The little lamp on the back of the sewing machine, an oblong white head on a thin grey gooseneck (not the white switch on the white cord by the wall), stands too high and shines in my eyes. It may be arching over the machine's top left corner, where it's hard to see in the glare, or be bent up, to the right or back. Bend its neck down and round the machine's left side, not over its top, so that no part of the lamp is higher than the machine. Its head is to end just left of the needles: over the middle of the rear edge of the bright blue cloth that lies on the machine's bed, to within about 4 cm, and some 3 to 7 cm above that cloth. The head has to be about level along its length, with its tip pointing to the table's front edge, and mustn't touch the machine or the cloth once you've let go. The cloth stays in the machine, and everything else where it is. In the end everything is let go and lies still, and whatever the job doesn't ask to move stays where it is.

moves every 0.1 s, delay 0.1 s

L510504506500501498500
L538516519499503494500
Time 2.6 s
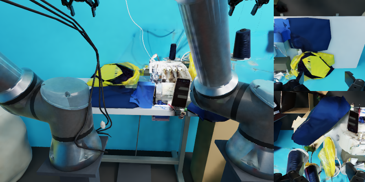C522 R609490436504588547400502505088 L439490444500588548400498504088

L580533534498506489500
L626553542496509483500
L612547534496508485500
L639560526494510482500
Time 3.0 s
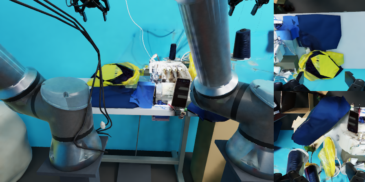C522 R609490436504588547400502505088 L459499453511588547401508509088

L605546514495507487500
L627557504492509485500
L596544499494507489500
L611552488491508487500
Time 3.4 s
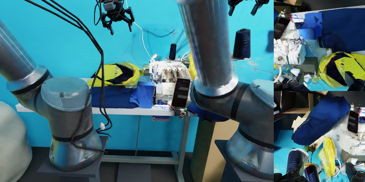C522 R609490436504588547400502505088 L484509458524588542403519514088

L610553479491509487500
L597548476491508489500
L570535480493506492500
L543522486496504495500
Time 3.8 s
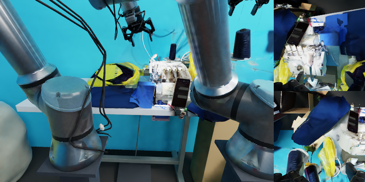C522 R609490436504588547400502505088 L512522454537587533407532520088

L523512492498502497500
L511506496
L505503498
L503502499
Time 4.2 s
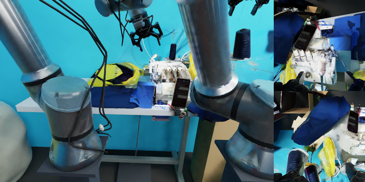C522 R609490436504588547400502505088 L517525453539586531408534521088

L501501499
hold
hold
hold
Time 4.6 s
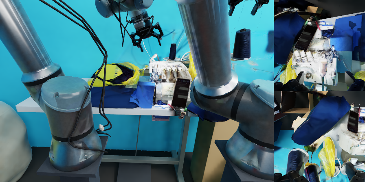C522 R609490436504588547400502505088 L518526452540586531408534521088

hold
L502504502500500501460
L504509503500500500460
L504510504500500500460
L506512504
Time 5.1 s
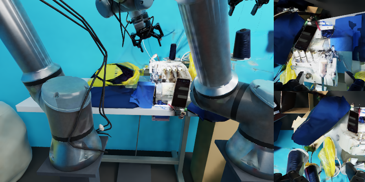C522 R609490436504588547400502505088 L518526453539587531408534521084

L506513505500499500464
L506513505500499500478
L506513504500499500492
L505512504
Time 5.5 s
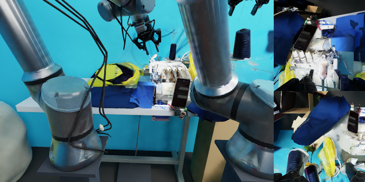C522 R609490436504588547400502505088 L519529454539586531408534520047

L505511504
L504509503
L504509503
L504508503
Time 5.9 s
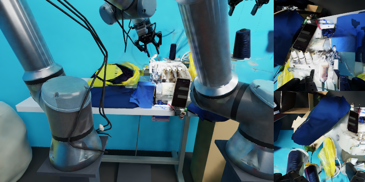C522 R609490436504588547400502505088 L521532454539586531408534520044

L504508503
L503507503
L503506503
L503506502
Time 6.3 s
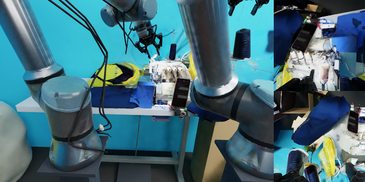C522 R609490436504588547400502505088 L521534455539586531408534520044

L502505502
L502505502
L502505502
L502504502
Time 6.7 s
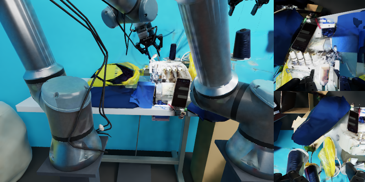C522 R609490436504588547400502505088 L522535456539586531408534520044

L502504502
L502504502
L502504502
L502504502
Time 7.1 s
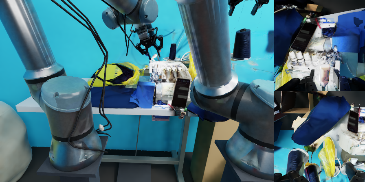C522 R609490436504588547400502505088 L522536456539586531408534520044

L502504501
L502504501
L502504501
L501504501
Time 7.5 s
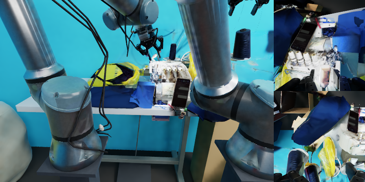C522 R609490436504588547400502505088 L523537456539586531408534520044

L501503501500500500460
L500502501500500500460
L500501501500500500460
hold
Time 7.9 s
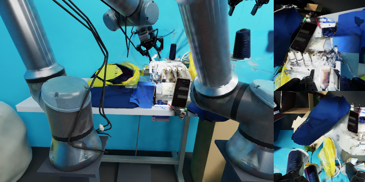C522 R609490436504588547400502505088 L523537456539586531408534520040

L500500501500500500464
L500500500500500500478
L500500500500500500479
L500500500500500500479
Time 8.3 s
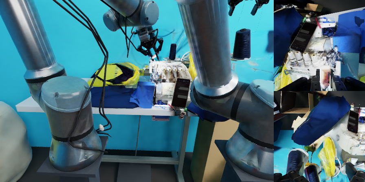C522 R609490436504588547400502505088 L523537456539586531408535520022

L500500500500500500479
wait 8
L496501505498498500490
L492502509497497499490
L490502511496496498490
L488502514495495497490
L487502516494495496490
L486502518494494496490
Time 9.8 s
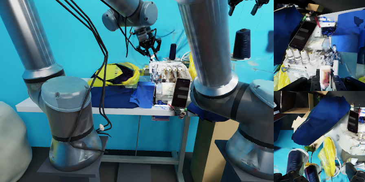C522 R609490436504588547400502505088 L521538459540587530408537516022

L485502519494494496490
L486502518494494496490
L487502519495494495490
L487502520495494495490
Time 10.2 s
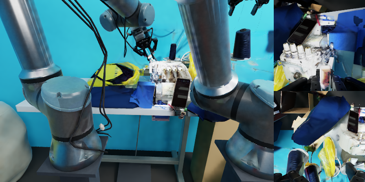C522 R609490436504588547400502505088 L518539463542587527409540510022

L487501521496494494490
L487501521496494494490
L488501520496494494490
L488501520497493493490
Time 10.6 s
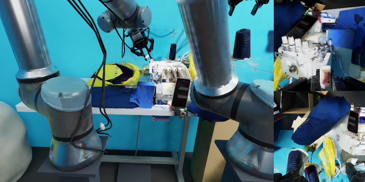C522 R609490436504588547400502505088 L514539467544586526411545504022

L488502520497492492490
L488502521498492491490
L487502521498492491490
L489501518499493492490
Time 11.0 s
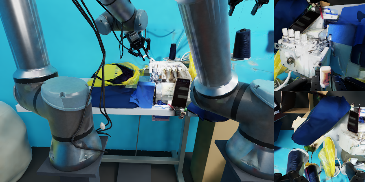C522 R609490436504588547400502505088 L511540472548583527414551498022

L488504517500492490490
L488506516502490487490
L489507514503490487490
L491511509505490485490
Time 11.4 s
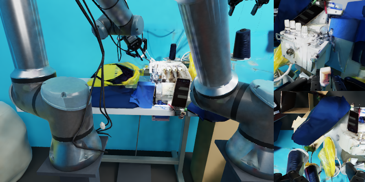C522 R609490436504588547400502505088 L509540476553579531419558492022

L494515503506491484490
L496516499506492485490
L498517494506494486490
L501517490505496488490
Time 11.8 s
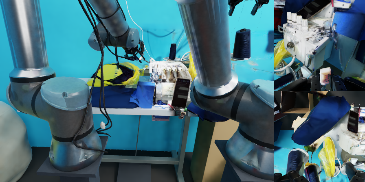C522 R609490436504588547400502505088 L507544478560570539427568489022

L502518487505497489490
L503518485504498490490
L504517486504498491490
L504516485503499492490
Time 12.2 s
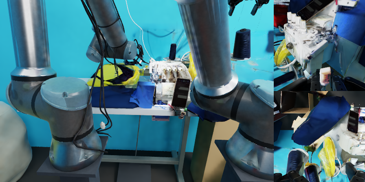C522 R609490436504588547400502505088 L507548476565562544435575490022

L504515485502500493490
L504514485501500494490
L504514485501500494490
L503513486501500495490
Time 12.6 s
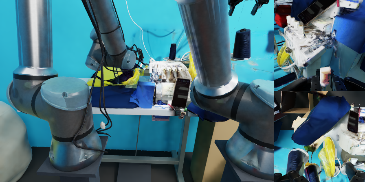C522 R609490436504588547400502505088 L508551472568557546439579492022

L503512487501500495490
L503510489500501496490
L502509489500501497490
L502508490500501497490
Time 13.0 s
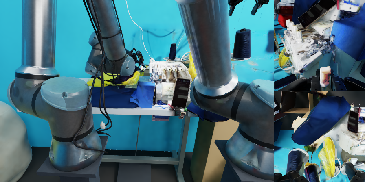C522 R609490436504588547400502505088 L509554469571554546443582493022

L501507490
L501507491
L501506492499501498490
L501506492
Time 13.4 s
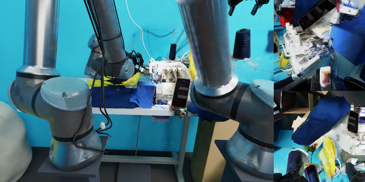C522 R609490436504588547400502505088 L509556467572552546444583493022

L501505493
L500505494499500498490
L500504494
L500504495
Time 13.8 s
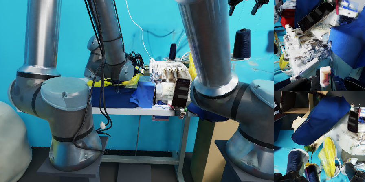C522 R609490436504588547400502505088 L509557466573551545446584493022

L500504495
L500503495
L501503495500501499490
L501503496
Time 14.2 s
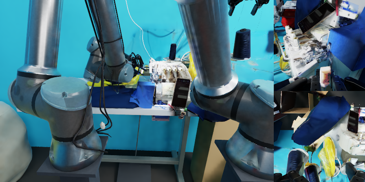C522 R609490436504588547400502505088 L509557465573551546446584493022

L501503496
L501503496
L500503496499500499490
L500503496
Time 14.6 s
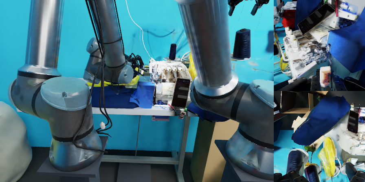C522 R609490436504588547400502505088 L509558464574550545447584493022

L500503496
L500503496499500499490
L500503497
L500502497
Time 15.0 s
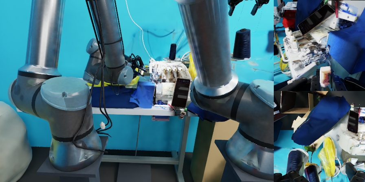C522 R609490436504588547400502505088 L509559463574550545447585492022

L500502498
L500501498
hold
L500501499500501500520
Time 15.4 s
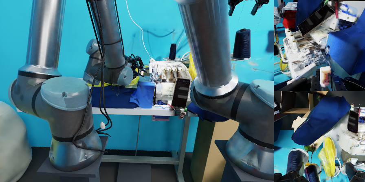C522 R609490436504588547400502505088 L509559463574550545448585492022

L500501499500500500520
L500501499500500500520
L500501500500500500520
L500500500500500500519
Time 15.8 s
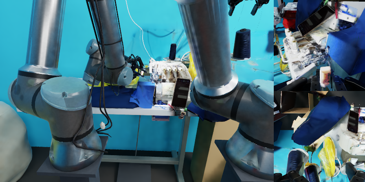C522 R609490436504588547400502505088 L509559463574550545448585492029

L501500500500500500505
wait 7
L495497498
L491494495
L490493495
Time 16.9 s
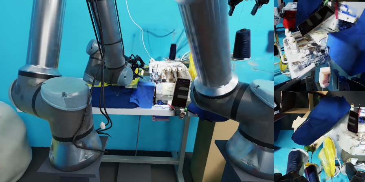C522 R609490436504588547400502505088 L509559462574550545448585492041

L479486489
L470480484
L462473479
L456468477
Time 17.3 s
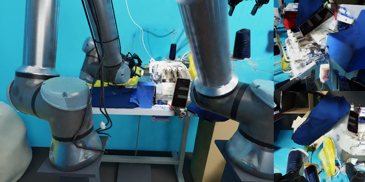C522 R609490436504588547400502505088 L505556460574550545448585492041

L455463478
L454459479
L466467485
L476477489
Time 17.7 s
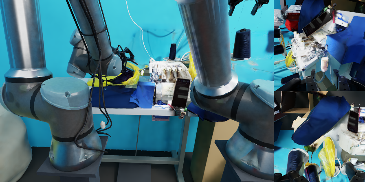C522 R609490436504588547400502505088 L495547455574550545448585492041

L487487493
L493494496
L497497498
L498499499
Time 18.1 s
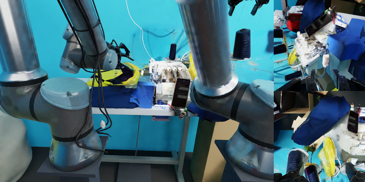C522 R609490436504588547400502505088 L490543453574550545448585492041

hold
hold
hold
hold
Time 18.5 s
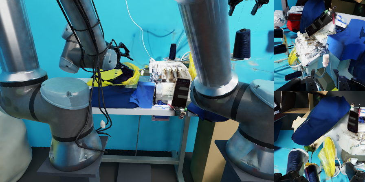C522 R609490436504588547400502505088 L490543453574550545448585492041

hold
hold
hold
hold
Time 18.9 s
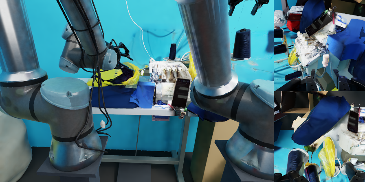C522 R609490436504588547400502505088 L490543453574550545448585492041

hold
hold
hold
hold
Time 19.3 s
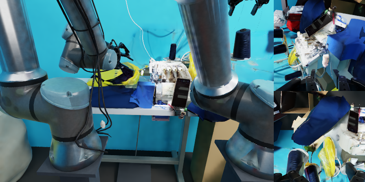C522 R609490436504588547400502505088 L490543453574550545448585492041

hold
hold
hold
hold
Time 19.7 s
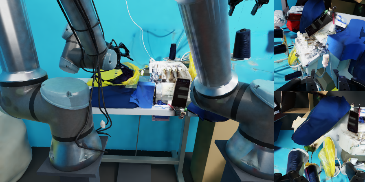C522 R609490436504588547400502505088 L490543453574550545448585492041

done
